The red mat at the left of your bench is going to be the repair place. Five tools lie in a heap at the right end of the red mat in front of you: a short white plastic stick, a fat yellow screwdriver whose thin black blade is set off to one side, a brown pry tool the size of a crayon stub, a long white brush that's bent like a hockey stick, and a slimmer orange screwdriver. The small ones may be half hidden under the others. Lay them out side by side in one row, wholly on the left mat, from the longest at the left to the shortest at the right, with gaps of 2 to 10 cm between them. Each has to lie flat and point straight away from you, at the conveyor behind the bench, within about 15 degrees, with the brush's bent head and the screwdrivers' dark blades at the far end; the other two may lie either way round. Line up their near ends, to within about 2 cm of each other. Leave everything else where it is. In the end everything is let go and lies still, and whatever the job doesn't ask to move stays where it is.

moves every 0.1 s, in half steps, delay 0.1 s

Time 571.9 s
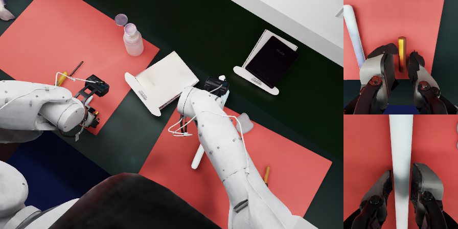C576 R536756302523597506590481462029e549674230 L438757307511598515582499443020e374642288

hold
hold
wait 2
R500492500501498504500 L500480500
R500484500504496509500 L500460500
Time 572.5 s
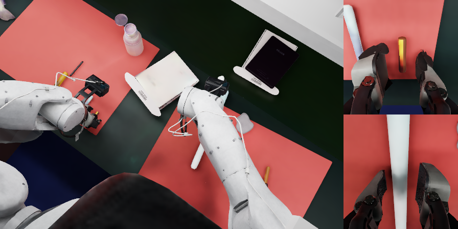C576 R536756302523597506591481462038e550674229 L438756306511598515582499443032e374642288

R504472499506492515500 L520436503
R504466499507490520500 L538422502499502498500
R514452492508488524500 L582430499496504495500
R526444481510484527500 L613444501496504495500
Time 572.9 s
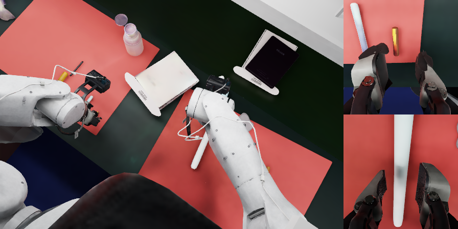C576 R535750301510599511595494468038e559674225 L442745306510599513582499442032e374639288

R551450465511488522500 L636464499495506494500
R565458447506492515500e591482425 L639480500496506495500
R571476435503494508500e581478425 L639490500496504495500
R581482438 L636494496494504495500e602576534
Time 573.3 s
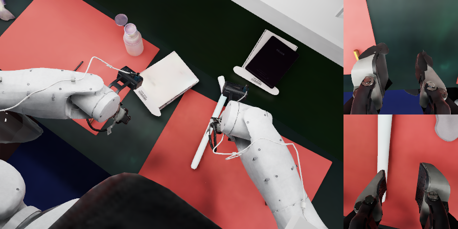C576 R547740292494598517597510477038e577672210 L471739305513599509580495440032e389654297

R575492433500500497500 L632498497493504498500e610568528
R575498433501502494500 L634498496493504498500
R572502432 L635496498495504496500
R573504434501502494500e539474429 L632496497495504496500
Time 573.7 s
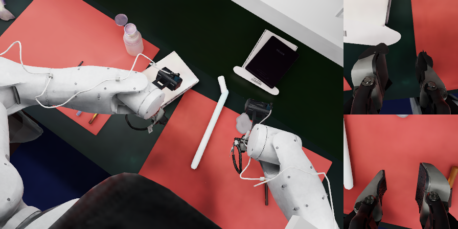C576 R560739280497598517597507477038e586669197 L495739304514599504578491438032e409664302

R567506439500502493500e533472436 L630498498495502496500
R563508441500502493500 L628502498494500499500
R552514452 L615508497494498499500
R545522457499502496500 L603512498496496498500
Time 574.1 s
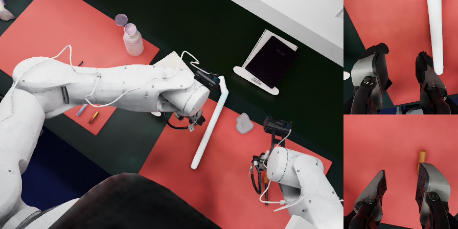C576 R572740268501598517597503476038e592665185 L521739303516599500577487437032e433668302

R530526470 L576524499496490498500
R519530481 L558530497496486498500
R509528488 L528532497496486501500
R505522494 L509528496498488501500
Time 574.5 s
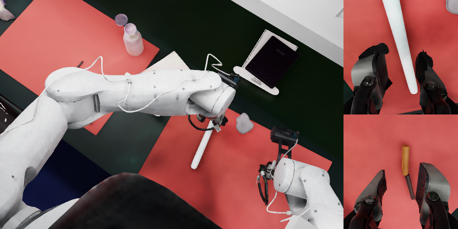C576 R578746263503598517597502476038e593666179 L536745303517599499581485444032e448671297

R502512496 L500514500500492500500
R500506497 L500504497
hold
hold
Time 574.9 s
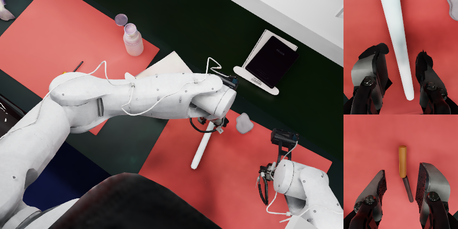C576 R578748263503598517597502475038e592666179 L536747303517599499583486447032e450672296

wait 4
R500508500 L502506503505492506511
R502514499 L503512508509484513511
R499518498 L505516506510486510507
R497520500 L503518508509488508500
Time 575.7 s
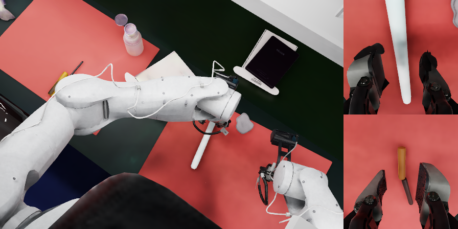C576 R578750262503598517597501475038e592667179 L537749304511599505588493453042e453674293

R498520501 L501520504506490508500
R498520501 L502524486496492505500
R498518501 L499522496498494504500
R497520500 L500520503
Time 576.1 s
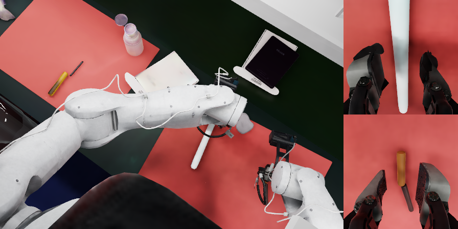C576 R579753262503598517597502475038e591668179 L537752304507599509590498457042e457677288

R497518500 L498518501
R496518501 L499518498
R497514502 L499516498
R498512501 L499514498
